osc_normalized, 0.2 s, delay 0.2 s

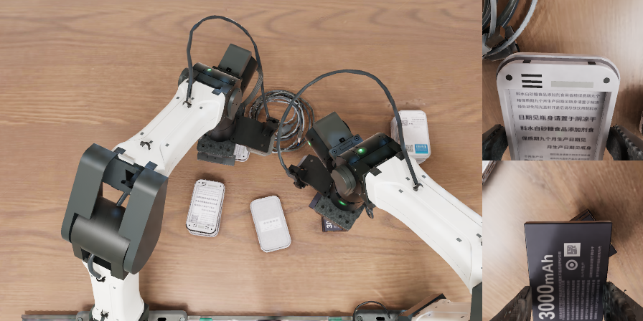R 214 -125 80, -2 -2 -100, 82 -57 0, 47. L 349 85 65, 6 -2 -100, -98 20 -6, 60. Camera 26 38 890, 33 2 -95, 0 -100 -2

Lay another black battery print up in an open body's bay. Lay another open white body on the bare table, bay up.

[0.004, -0.003, -0.001, -0.002, 0.000, -0.007, 0.16, -0.026, 0.010, -0.084, 0.029, 0.053, -0.002, -0.03]
